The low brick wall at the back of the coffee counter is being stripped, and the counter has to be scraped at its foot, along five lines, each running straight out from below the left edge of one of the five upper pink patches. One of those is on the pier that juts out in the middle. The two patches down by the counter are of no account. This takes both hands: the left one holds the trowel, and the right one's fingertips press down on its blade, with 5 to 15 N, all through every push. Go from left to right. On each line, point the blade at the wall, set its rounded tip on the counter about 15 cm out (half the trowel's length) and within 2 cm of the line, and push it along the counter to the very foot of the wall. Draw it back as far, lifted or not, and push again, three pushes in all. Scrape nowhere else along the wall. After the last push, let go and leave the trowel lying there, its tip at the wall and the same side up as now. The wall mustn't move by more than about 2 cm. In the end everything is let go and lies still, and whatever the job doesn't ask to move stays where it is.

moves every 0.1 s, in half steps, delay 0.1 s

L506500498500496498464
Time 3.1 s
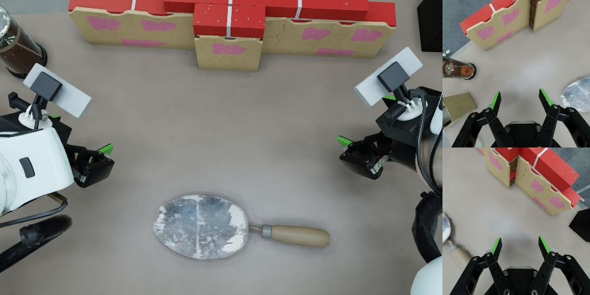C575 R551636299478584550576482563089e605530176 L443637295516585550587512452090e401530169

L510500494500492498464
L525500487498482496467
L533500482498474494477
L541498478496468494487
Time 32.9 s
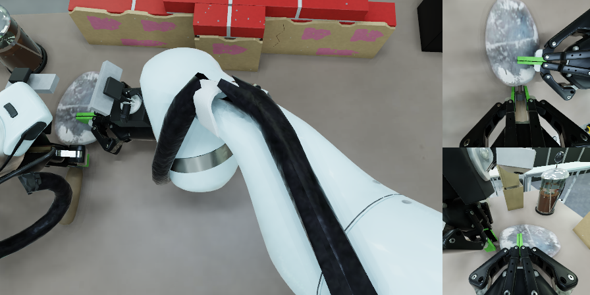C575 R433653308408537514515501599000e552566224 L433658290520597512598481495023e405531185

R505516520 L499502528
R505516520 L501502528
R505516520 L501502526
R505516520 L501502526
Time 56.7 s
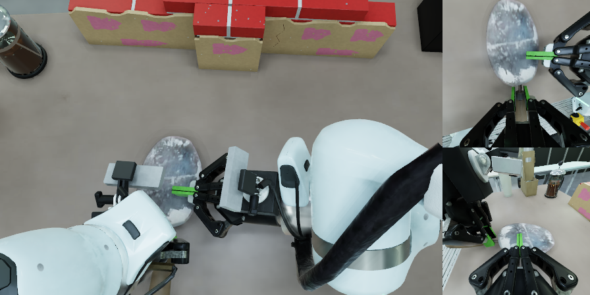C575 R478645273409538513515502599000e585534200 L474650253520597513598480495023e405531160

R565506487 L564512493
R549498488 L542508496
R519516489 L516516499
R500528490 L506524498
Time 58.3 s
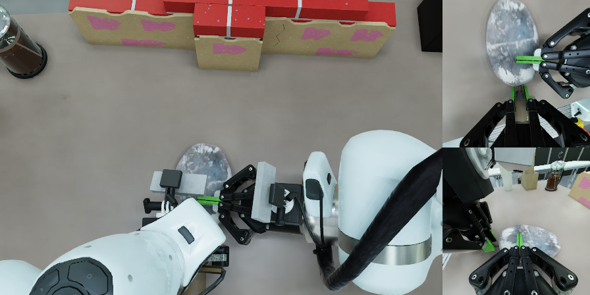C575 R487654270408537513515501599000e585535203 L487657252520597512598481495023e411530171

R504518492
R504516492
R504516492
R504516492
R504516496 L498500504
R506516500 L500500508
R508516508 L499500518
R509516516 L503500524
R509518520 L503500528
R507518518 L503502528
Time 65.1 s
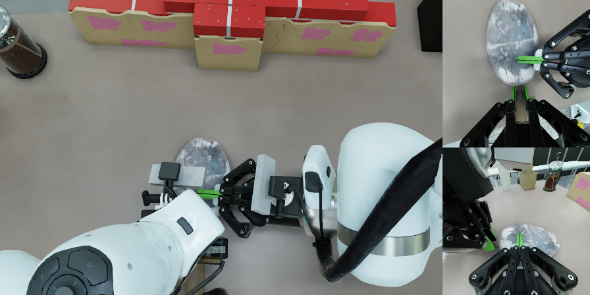C575 R487654274408537514515501599000e585536205 L487657255519597513598481496023e412531173

R507516518 L505500526
R507516518 L505500526
R507516518 L505500526
R507516518 L505500528
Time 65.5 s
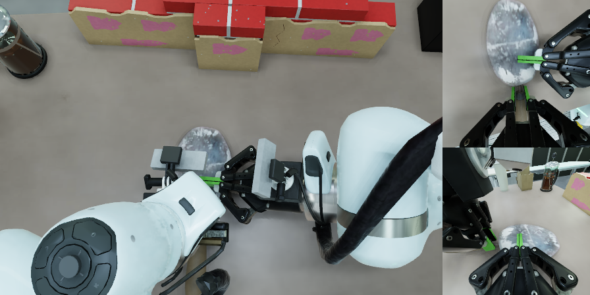C575 R488654279408537514515501599000e584537207 L487657261519597513598481496023e413531177

R507516518 L505500528
R507516518 L505500528
R505516518 L505500526
R507516518 L505500526
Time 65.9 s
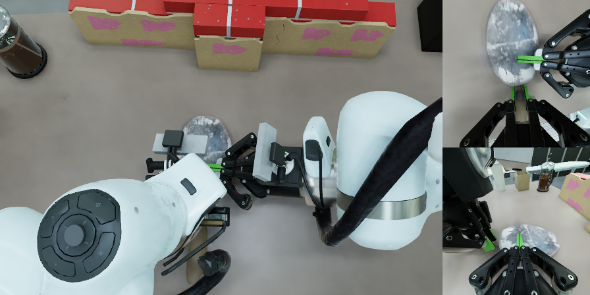C575 R488654285408537514515501599000e583538210 L487657266519597513598481496023e413531182

R507516518 L505500526
R507516518 L505500528
R505516518 L505500528
R505516518 L505500528
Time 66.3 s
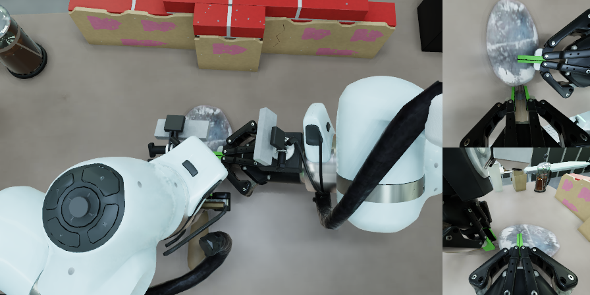C575 R488654290408537514515501599000e582539213 L488657272519597513598481496023e414532186

R505516518 L505500526
R507516518 L505500526
R507516518 L505500526
R507516518 L505502528
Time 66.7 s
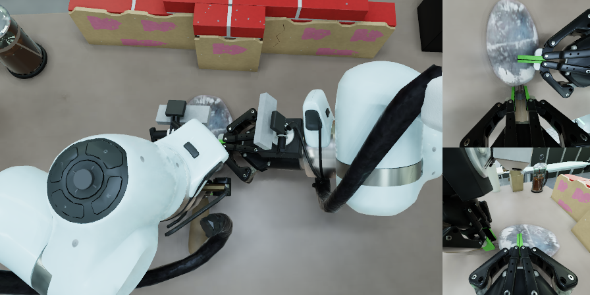C575 R489654295408537514515501599000e581541215 L488657277520597513598481496023e414533191

R505516518 L505502528
R505516518 L503502528
R505516516 L503500526
R505516516 L505500526
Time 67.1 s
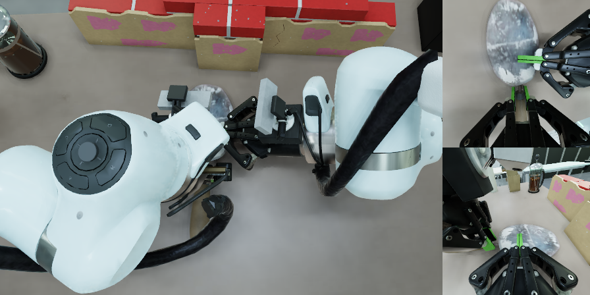C575 R489654301408537514515501599000e581543218 L488657282520597513598481496023e415534195

R507516516 L505502526
R505516514 L505502522
R506516508 L503502518
R504516504 L503500514
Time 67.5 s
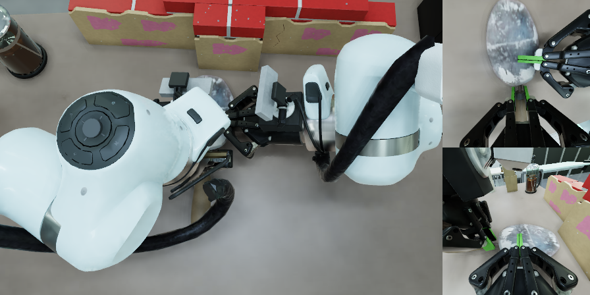C575 R489654306408537514515501599000e580544220 L489657287520597513598481496023e415536198

R506516504 L503500514
R506516504 L503502516
R504518500 L503502512
R504518494 L504502510
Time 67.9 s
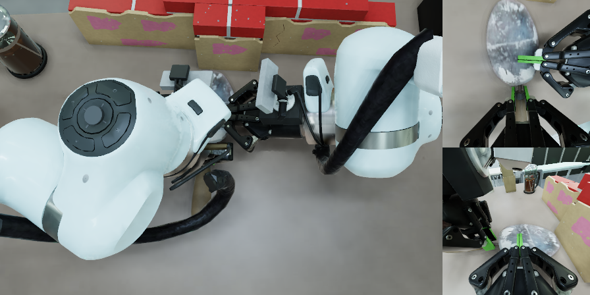C575 R490654308408537514515501599000e580545221 L489657290519597513598481496023e415536200

R504516490 L502502506
R504516490 L502502506
R504516490 L502502506
R504516490 L502502506
R504516490 L502502506
R504516490 L502502506
R504516490 L502502506
R504516490 L502502506
R503506478 L501502486
R502494466 L500500466
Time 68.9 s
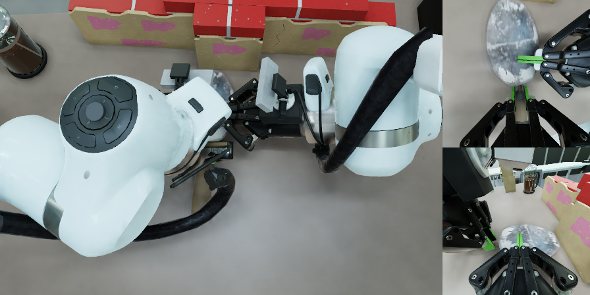C575 R490654308408537514515501599000e580545221 L489657290519597512598481496023e415536200

R501494444 L497500438
R501492438 L497502426
R501496444 L497508428
R499498442 L495508432
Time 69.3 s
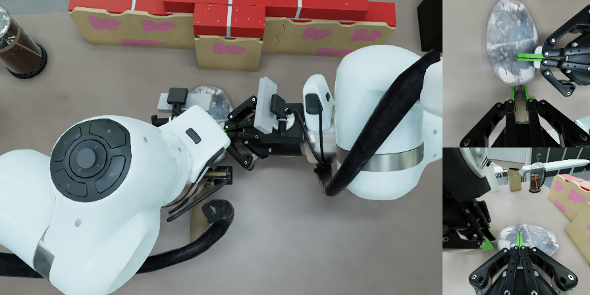C575 R489653298408538513514502599000e582541216 L489656279519597513598481495023e414533191

R497498434 L495506430
R497498426 L495506426
R499498428 L497506430
R499500430 L495508438
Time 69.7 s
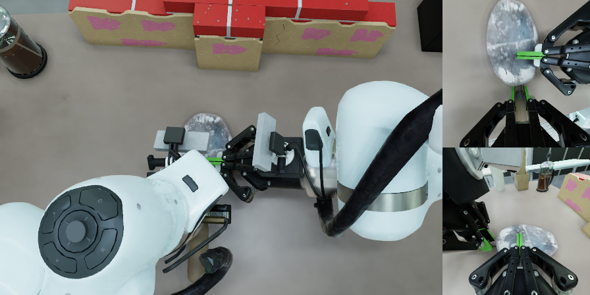C575 R488653285408538513514502599000e584538209 L488656265519597513598481496023e413531181

R499504428 L495506440
R500500454 L498506460
R502504468 L497504470
R499510470 L499506474
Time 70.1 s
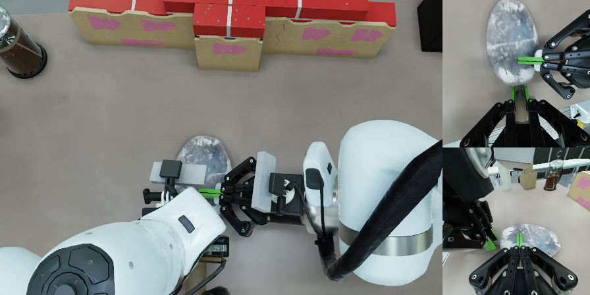C575 R488653273408538513515502599000e586535204 L487657255519597513598481496023e411530172

R499518472 L499506476
R503516486 L500500490
R506516500 L504498504
R506516502 L504500508
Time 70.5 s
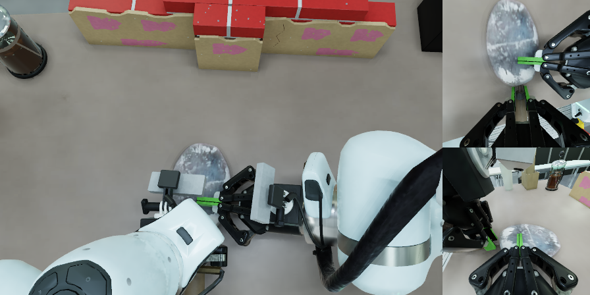C575 R487654270408537513515502599000e586535203 L486657252519597513598481496023e411530171

R506516510 L505500516
R507516516 L505500522
R507516520 L505500528
R507516520 L505500528
